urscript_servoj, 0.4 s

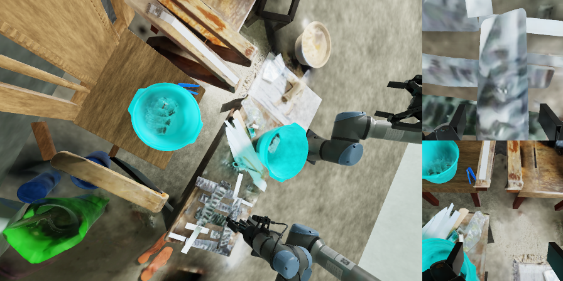R joints -72 -54 -111 -77 81 14, 380 -366 439, 49 -1 -87, 1 -100 2, 88. L joints -83 -82 -148 -36 93 92, 322 224 42, 6 6 -100, -100 -7 -6, 77. Camera 927 -9 722, -42 -7 -91, -80 -44 40
servoj([-1.2493, -0.9469, -1.9356, -1.3375, 1.4102, 0.2447]) # right
rq_move(0) # right
servoj([-1.4552, -1.4283, -2.5816, -0.6319, 1.6214, 1.6038]) # left
rq_move(30) # left

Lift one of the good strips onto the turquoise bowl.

servoj([-1.4550, -1.4758, -2.5993, -0.5673, 1.6211, 1.6039]) # left
